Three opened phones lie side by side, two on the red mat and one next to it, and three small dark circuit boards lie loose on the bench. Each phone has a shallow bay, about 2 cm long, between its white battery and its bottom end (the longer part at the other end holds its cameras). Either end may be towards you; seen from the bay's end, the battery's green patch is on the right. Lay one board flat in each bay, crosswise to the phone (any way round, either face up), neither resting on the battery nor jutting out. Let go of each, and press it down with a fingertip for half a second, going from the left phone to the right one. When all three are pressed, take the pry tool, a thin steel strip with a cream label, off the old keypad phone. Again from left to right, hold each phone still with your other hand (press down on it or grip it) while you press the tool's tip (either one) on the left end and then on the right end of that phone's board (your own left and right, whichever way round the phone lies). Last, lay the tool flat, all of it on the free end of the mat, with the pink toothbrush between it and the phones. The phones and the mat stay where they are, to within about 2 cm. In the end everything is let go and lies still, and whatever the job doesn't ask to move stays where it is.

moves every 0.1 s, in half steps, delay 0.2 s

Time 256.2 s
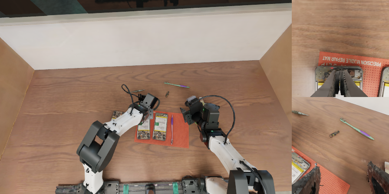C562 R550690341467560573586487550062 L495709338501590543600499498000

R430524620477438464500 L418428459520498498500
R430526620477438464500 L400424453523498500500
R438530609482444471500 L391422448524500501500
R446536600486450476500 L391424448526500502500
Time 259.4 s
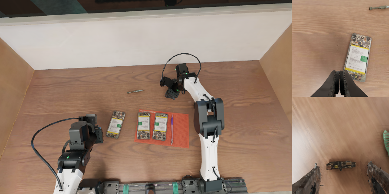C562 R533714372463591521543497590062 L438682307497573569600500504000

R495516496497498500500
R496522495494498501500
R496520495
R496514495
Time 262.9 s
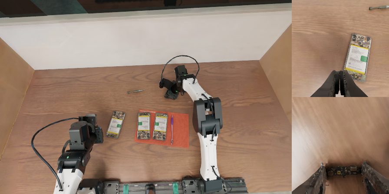C562 R532717370463591519542499591046 L438682307497573569600500504000

R485392481521546509500
R481396462517566511500
R478406453513578513500
R483420447509588515500
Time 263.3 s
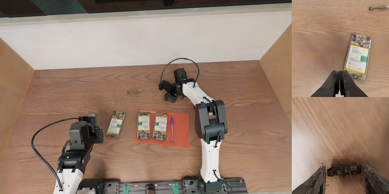C562 R530712363466590527556496583046 L438682307497573569600500504000

R486426446508592516500
R489434449508596516500
R490440451511598516500
R490448454513600515500
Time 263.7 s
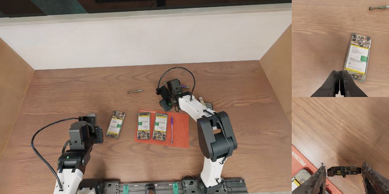C562 R525709347476590536583500556046 L438682307497573569600500504000

R490452454515602517500
R493456459516598515500
R494456462518594516500
R501468476516574512500
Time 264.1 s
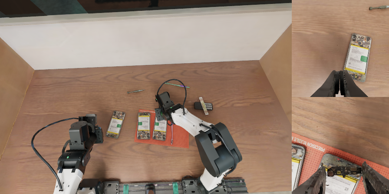C562 R521710333493591540599501516046 L438682307497573569600500504000

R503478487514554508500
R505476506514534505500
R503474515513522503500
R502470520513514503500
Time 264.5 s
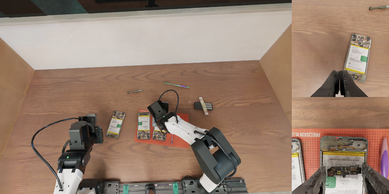C562 R520712325504591541599501488043 L438682307497573569600500504000

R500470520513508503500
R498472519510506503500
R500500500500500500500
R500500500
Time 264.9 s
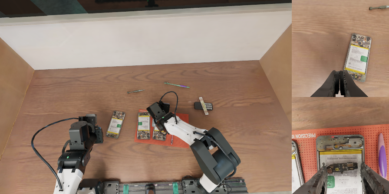C562 R521713325506591541599501484043 L438682307497573569600500504000

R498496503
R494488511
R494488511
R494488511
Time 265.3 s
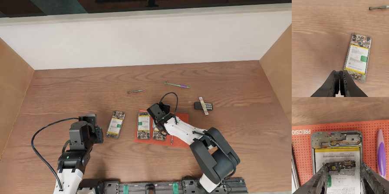C562 R522714324507592540599500485043 L438682307497573569600500504000

R493476512506500505500
R491466515509500507500
R484450521515496509515
R480434525519494512515
R476436527521488512507
R472442529520482510500
R478462521514484505500
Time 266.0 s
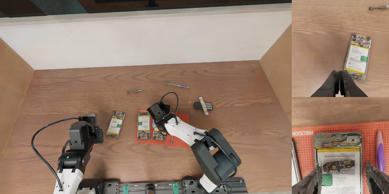C562 R521711325504590543599502486057 L438682307497573569600500504000

R483474515509486505500
R486480515508490503500
R489486511506492502500
R490490510503494502500
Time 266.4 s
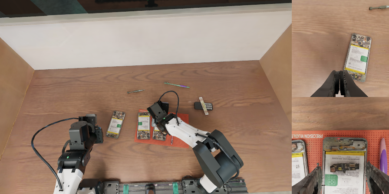C562 R519710326502590544600502492057 L438682307497573569600500504000

R490494510
R491494511
R491492511
R491490511
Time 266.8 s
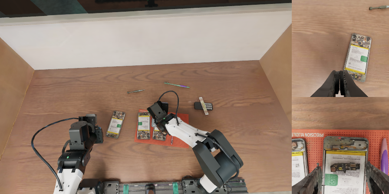C562 R519711326501590544600502493057 L438682307497573569600500504000

R491488511506498502500
R491488511
R493488512
R494490511
R495490509
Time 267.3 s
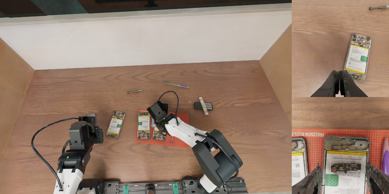C562 R519711326501590544600502493057 L438682307497573569600500504000

R497492508
R497492508
R498492506
R498492506
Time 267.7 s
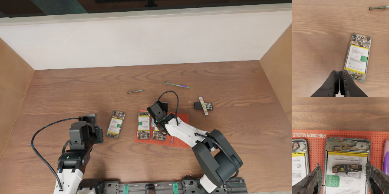C562 R519711326500589545600503494057 L438682307497573569600500504000

R498492506
R498492506
R498492506
R498492506
R498492506
R498494506
R499494504
R500496503
R500496503
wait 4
R501504498498500499500
R504508495
R505516494494500498500
R506522492492500497500
R507526491492500497500
R507532488491500495500
R508536486489500494500
R508534486489500494500
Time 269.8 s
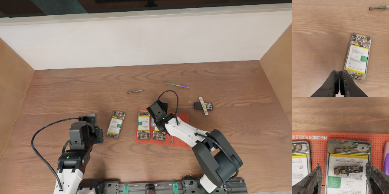C562 R518711327500589545600503494057 L438682307497573569600500504000

R509530489491500495500
R509528489491500495500
R506526489492500497500
R506524489492500497500
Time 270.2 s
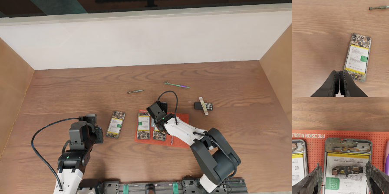C562 R519712327501590544600501494057 L438682307497573569600500504000

R506522489492500497500
R506522489492500497500
R506522489492500497500
R505518491494500498500
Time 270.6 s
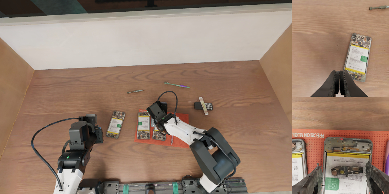C562 R519713326502590543600501494057 L438682307497573569600500504000

R503512492
R502508494
R502506494
R502506494
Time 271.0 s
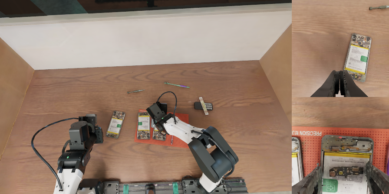C562 R519715326503591542600500494057 L438682307497573569600500504000

R502506494
R502506494
R502506494
R502506494
R502506494
R502506494
R502506494
R502506494
R502506494
R504506495
R504504495
R504506495
R502504497
R502504497500500497500
R501506496
R502506497498500496483
R502506497498502496483
R500504497498500499492
R496504499499500502494
R497504498497500500494
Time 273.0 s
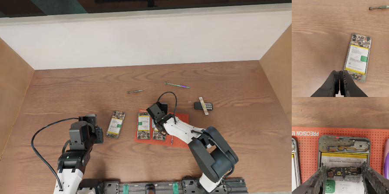C562 R520715326504590543600498494046 L438682307497573569600500504000

R497504498497500500494
R497504498499500502504
R496504499
R497504498
R497504498
R497504498
R497504498
R497504498
R497504498
R497504498
R497504498
R496492499500500503500
R493482502504500505500
R491464511508502506500
R490446520513504510500
R494446541511510511500
R499448560511516511500
R493448561514516511500
R493458568514518508500
R495470562511516506500
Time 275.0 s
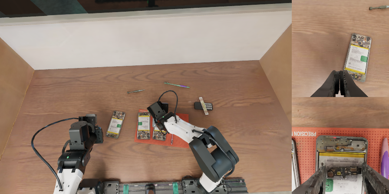C562 R521713328504591541600499491046 L438682307497573569600500504000

R497470559511516506500
R496472548510512503500
R495476539510510503500
R496482535509508502500
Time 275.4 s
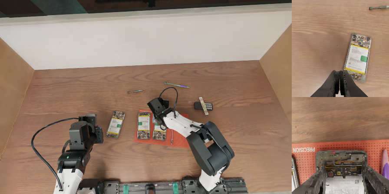C562 R522715331507592539599499486046 L438682307497573569600500504000

R497484530509508502500
R498490529507508501500
R499496527504506501500
R499496524504506501500
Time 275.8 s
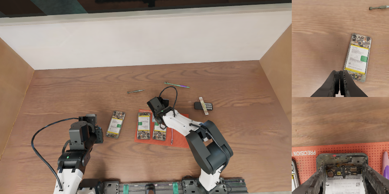C562 R521715332507592539599499485046 L438682307497573569600500504000

R500498520504506501500
R501500518503506500500
R501500518503506500500
R500500520503506500500
R501500518503506500500
R501500518503506500500
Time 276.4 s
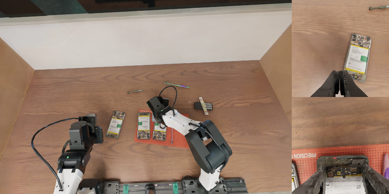C562 R521715333508591540599498485046 L438682307497573569600500504000

R501500516502506501500
R501500516502506501500
R501500516502506501500
R499500517502506501500
R498490519506506502500
R497480520508506503500
R496462525512506507500
R494444528515506509500
R492442529517506511500
R492438529517506511500
R494444528515508509500
R494450528514508508500
R495456526512508507500
R495460526514506505500
R495466526512506504500
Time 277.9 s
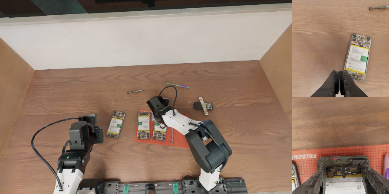C562 R521715333508592540599499484046 L438682307497573569600500504000

R497468523509506505500
R497474523509506505500
R497476523508506503500
R498476522508506503500
R497476523508506503500
R497476523509506505500
R497476523509506505500
R498476522508506503500
R498478522508506503500
R496478522509504502500
R494480518509502502500
R496486512
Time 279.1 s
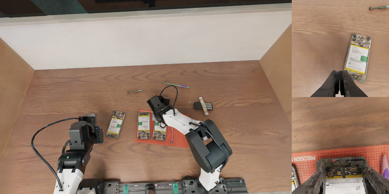C562 R522714334508591540598500482046 L438682307497573569600500504000

R498490509
R498490509
R499490507
R499492504
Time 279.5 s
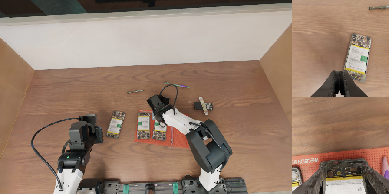C562 R521713335508591541598500481046 L438682307497573569600500504000

R498494503
R499496502
R497496500
R497496500
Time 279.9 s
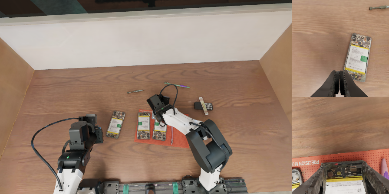C562 R521713336508590542598500481046 L438682307497573569600500504000

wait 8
R500500500
R501502498498500499500
R502508497
R502514497496500499500
R504518495494500498500
R502520494494500498500
R502520494494500498500
R503520492494500498500
R503520492494500498500
R503520492494500498500
R503520492494500498500
R502518494494500498500
R502516494
R501508496
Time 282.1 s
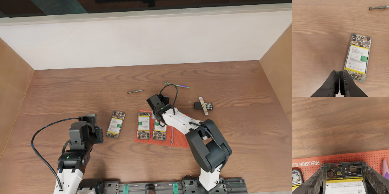C562 R521714336509591541598499481046 L438682307497573569600500504000

R500504497
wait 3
R500504497
R500506497498500499500
R501506498
R501504498498500499514
R500500500500500500511
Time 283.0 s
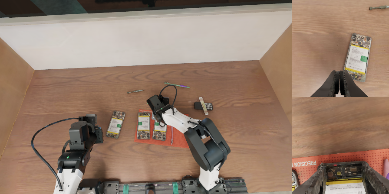C562 R522715335509591540598498481046 L438682307497573569600500504000

R500500500500500500506
hold
hold
hold
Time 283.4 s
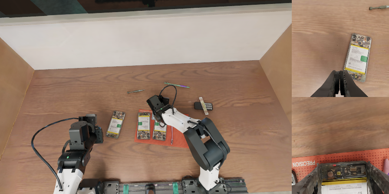C562 R522715335509591540598498481057 L438682307497573569600500504000

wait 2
R498488503503500502500
R496476505506498502500
R493452509512498507500
R489428514517500511500
R489426514517500511500
R490432513517500511500
R493452509512500507500
R495464506509500505500
R495468506508498503460
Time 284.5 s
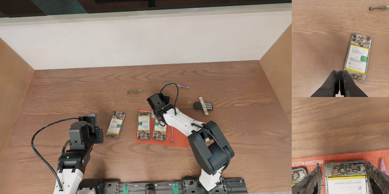C562 R521709336507589544598502481057 L438682307497573569600500504000

R496470505508500503460
R498480503505500504465
R499490502503500502482
R500502500500500500500
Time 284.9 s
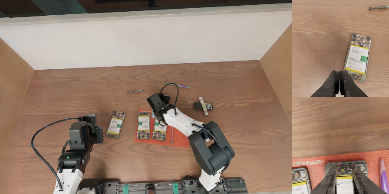C562 R521709336507589544598502481002 L438682307497573569600500504000

R502512497497500498500
R502514497
R502520497495500496500
R501518496
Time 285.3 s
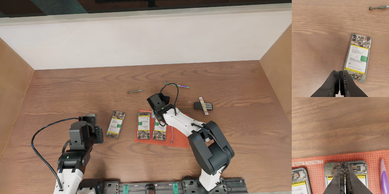C562 R521711336507590543598501481000 L438682307497573569600500504000

R502516497497500498500
R502514497497500498500
R502516497
R502514497497500498500
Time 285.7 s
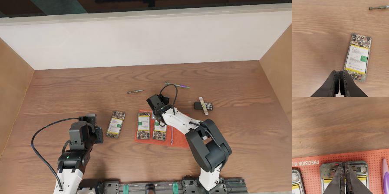C562 R521714335509591541598499481000 L438682307497573569600500504000

R502512497
R502514497
R504514495
R504514495
R502514497
R502514497
R504514495
R504514495
R503514492
